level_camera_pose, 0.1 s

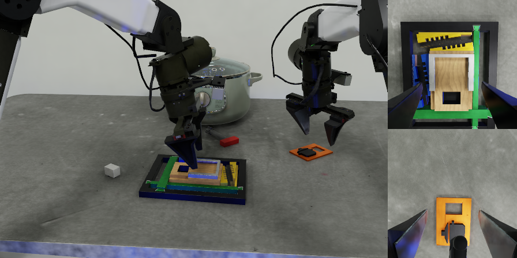R 282 330 794, 20 97 14, 53 2 -85, 68. L 3 310 654, 27 96 -3, -13 1 -99, 77. Camera 368, 0 37 93, 100 0 0
R570583449520597514553502415068 L501577414527596497487501401077

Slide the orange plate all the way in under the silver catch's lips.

R571583448522597513553500415068 L501577414527596497487501401076
